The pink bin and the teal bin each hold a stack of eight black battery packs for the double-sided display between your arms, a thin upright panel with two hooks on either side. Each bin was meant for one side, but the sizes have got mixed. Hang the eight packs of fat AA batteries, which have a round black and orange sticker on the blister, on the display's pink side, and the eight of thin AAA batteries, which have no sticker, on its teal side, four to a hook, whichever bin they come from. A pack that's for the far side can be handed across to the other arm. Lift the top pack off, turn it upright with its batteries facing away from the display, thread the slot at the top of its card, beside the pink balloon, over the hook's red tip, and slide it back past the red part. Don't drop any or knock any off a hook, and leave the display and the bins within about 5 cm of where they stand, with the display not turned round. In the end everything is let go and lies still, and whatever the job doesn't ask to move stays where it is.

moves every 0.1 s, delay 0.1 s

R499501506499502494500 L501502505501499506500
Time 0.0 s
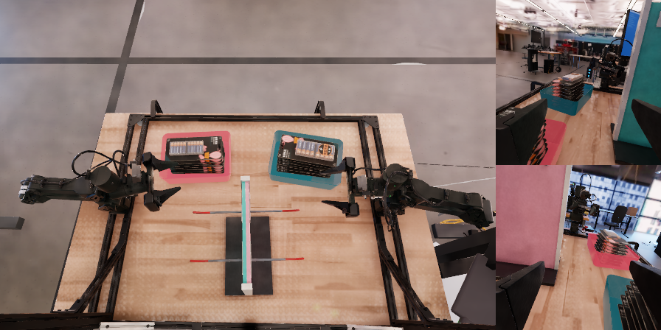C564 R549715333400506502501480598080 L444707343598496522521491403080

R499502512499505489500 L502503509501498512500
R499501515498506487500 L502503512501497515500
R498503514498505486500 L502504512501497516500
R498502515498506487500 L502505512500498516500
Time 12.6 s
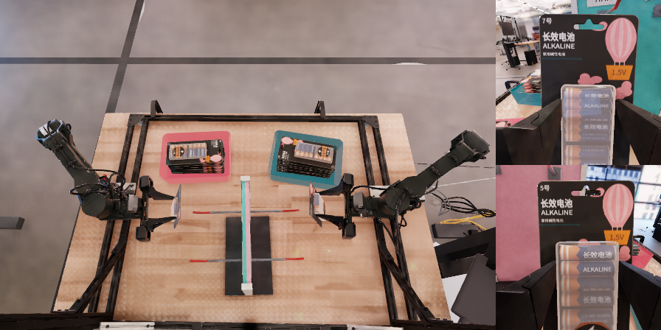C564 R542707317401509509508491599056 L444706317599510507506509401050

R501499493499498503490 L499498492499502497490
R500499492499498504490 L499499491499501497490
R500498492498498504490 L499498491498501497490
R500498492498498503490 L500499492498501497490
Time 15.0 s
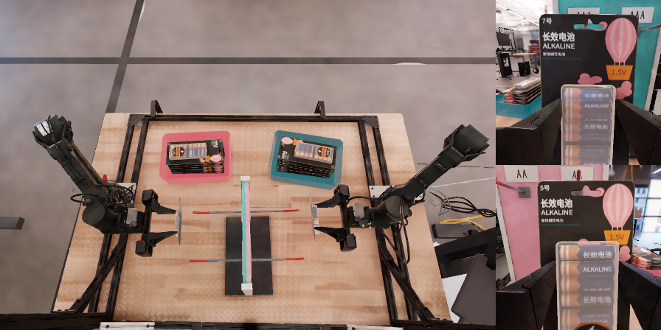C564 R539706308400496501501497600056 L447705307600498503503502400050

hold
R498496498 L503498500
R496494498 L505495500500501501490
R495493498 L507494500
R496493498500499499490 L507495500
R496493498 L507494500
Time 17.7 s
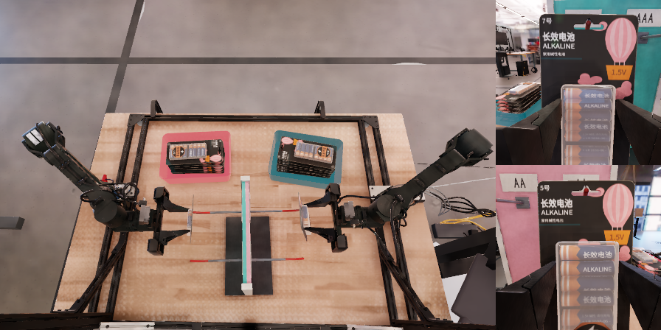C564 R531700306400498500500498600056 L457701307600499502502502400050

R497501500 L504501500
R495501500 L504501500
R496501499 L503501500
R496501500 L503501500
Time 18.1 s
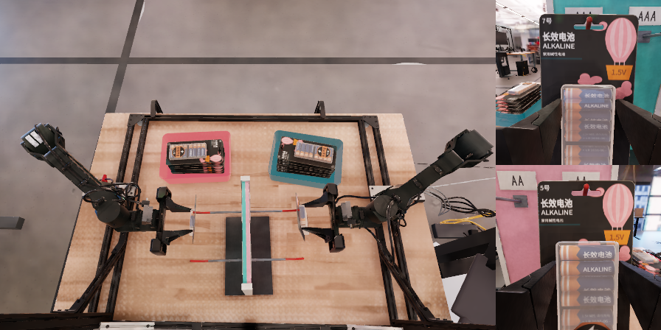C564 R529700306400498500500498600056 L458701307600499502502502400050

R496502500 L504502500
R497501500 L504501500
L502500500
hold
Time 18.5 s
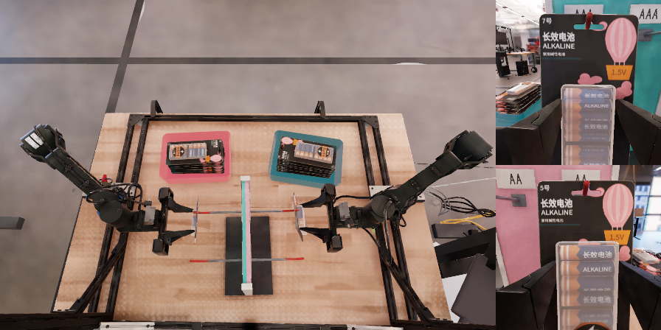C564 R528701306400498500500498600056 L460702307600499502502502400050

hold
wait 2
R498501499 L503501500
R496501499 L506502500
R491501500500500501490 L510501501499501499490
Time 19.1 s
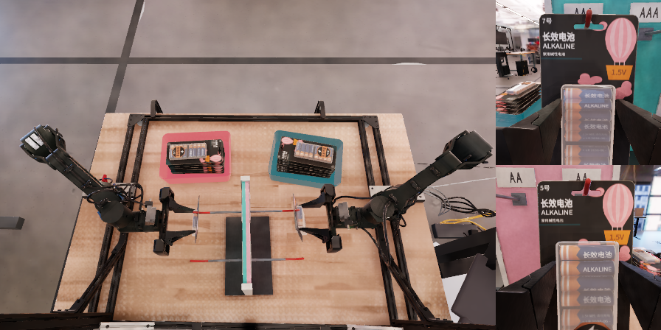C564 R528701306400498500500498600056 L460702307600499502502502400050

R488501500500500502490 L513500501499501497490
R487501499500500503490 L515500501500500496490
R487500499500500503490 L515499500500500496490
R487500500500500503490 L515500500500500496490
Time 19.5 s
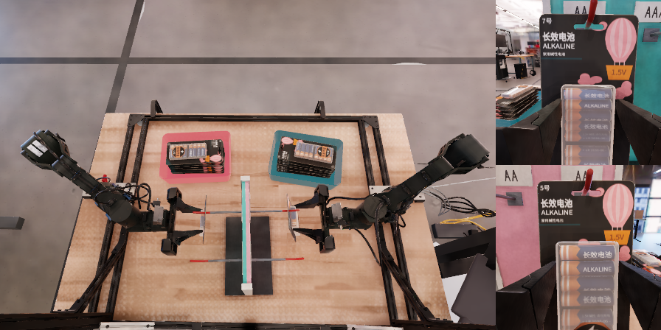C564 R523702306400495500500498600056 L466703307600496501501501400050

R489501500500500503490 L513500500500500496490
R488500500499500503490 L513499500500500496490
R486500499500500503490 L514500500500500497490
R485500499500500504490 L515500500500500497490
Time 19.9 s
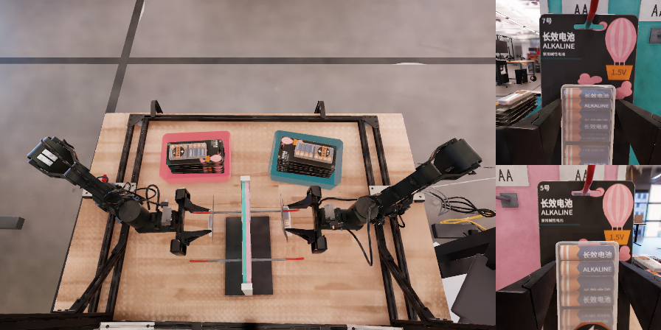C564 R518702306400491500500499600056 L471703307600491502502501400050

R486501500500500504490 L514500500500500496490
R486500500500500504490 L514500501500500496490
R487500500 L513500501500500496490
R487500500500500503490 L513500500501500497490
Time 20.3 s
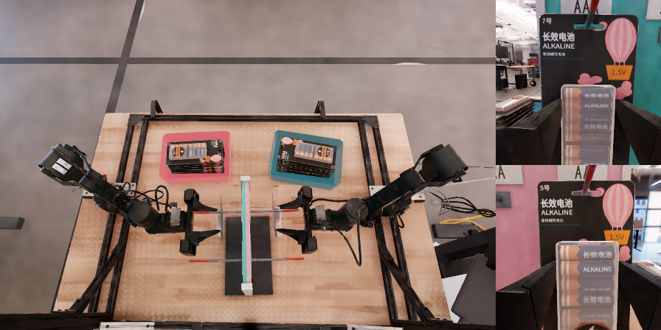C564 R513702306401487500500499600056 L476703307599487502502501400050

R486500500500500504490 L514499500501500497490
R485499500500500504490 L515499500
R485500499500500503490 L515500500500501497490
R485501499500500503490 L514500501500500497490
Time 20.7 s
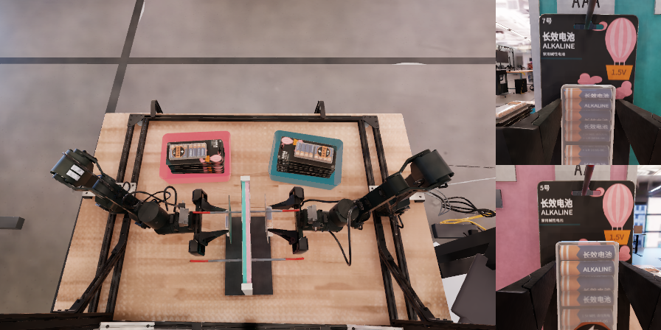C564 R506702306402482500500499600056 L483703307598483501502502400050

R487500500500500503490 L512500501
R488500500500500503490 L507500500500500499530
R487500500 L502499500500500499530
R492500499500500502525 L500500500500500499526
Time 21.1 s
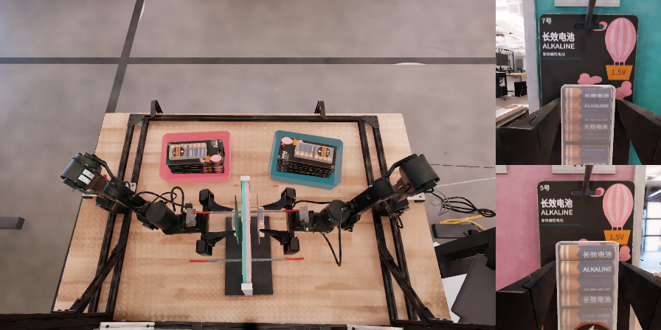C564 R501703306402478500500499600056 L487703307598480501502501400063

R497499499500500501525 L500500500500500500507
R500500500500500500522
R500501500500500500505
hold
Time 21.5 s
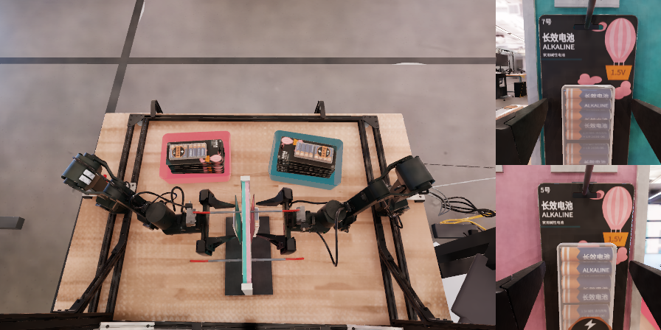C564 R499702306403477500500499600079 L487703307598480501502501400079

hold
hold
L498500500
L495501500
R503501500 L491501500
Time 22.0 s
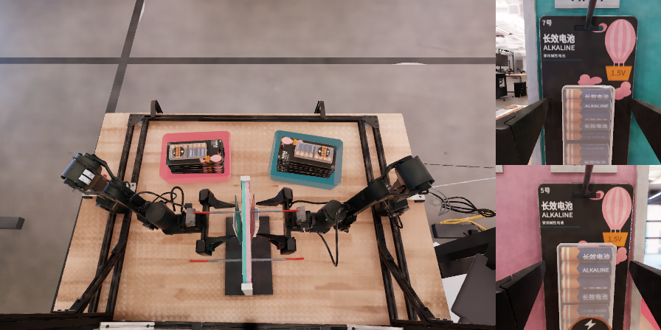C564 R499702306403476500500499600079 L487703307598480501502501400079

R505500500 L488500500500500501500
R509500500500500499500 L487500500
R511499500 L488500500500500502500
R512500500 L488503504494500504500
